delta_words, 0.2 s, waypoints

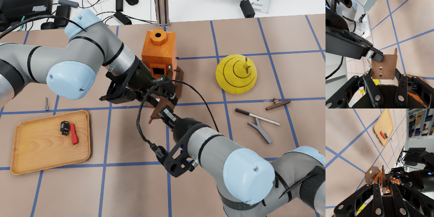R -25 548 229, -48 64 61, -51 -76 40, 26. L -20 565 280, 57 79 -24, -77 61 18, 72. Camera 798, -5 91 42, 100 5 0

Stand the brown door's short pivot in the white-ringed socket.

R left 4 down 3 away 5 tipaway 0 close 1 L up 1 tipaway 0 close 40
